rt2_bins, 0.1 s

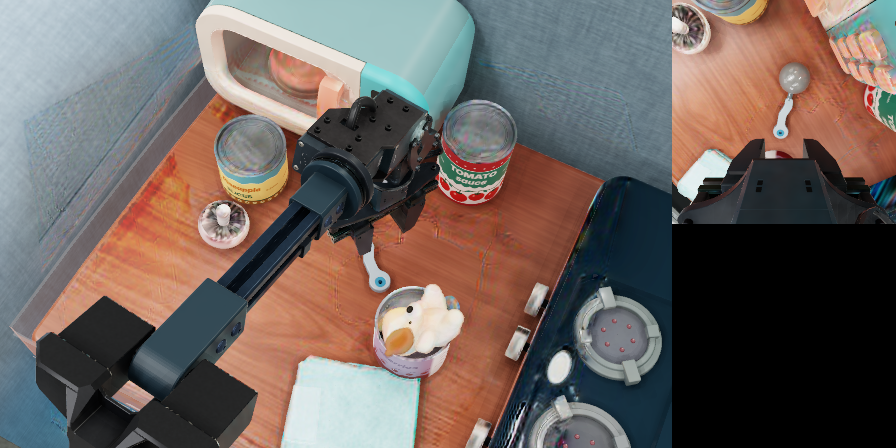R 383 -1 85, -3 1 -100, 89 -45 -3, 32. Camera 65 -156 826, 37 23 -90, 53 -85 0

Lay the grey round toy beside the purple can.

0 129 129 123 128 128 114 98
